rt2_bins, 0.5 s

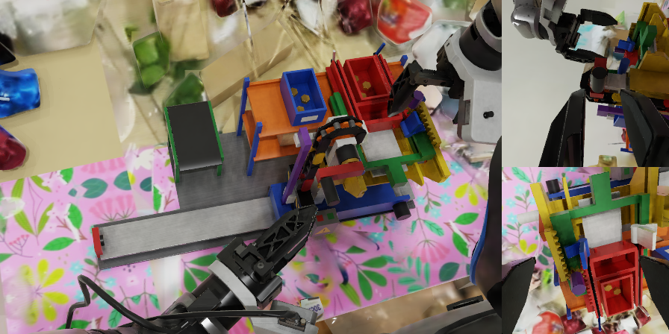R 275 -139 193, -3 17 -98, 24 96 16, 79. L 189 33 192, 46 -88 12, 0 -14 -99, 26. Camera 20 194 715, 40 -21 -89, -28 -95 10

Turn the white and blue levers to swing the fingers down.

0 130 135 128 117 127 135 6 128 128 128 128 128 128 170
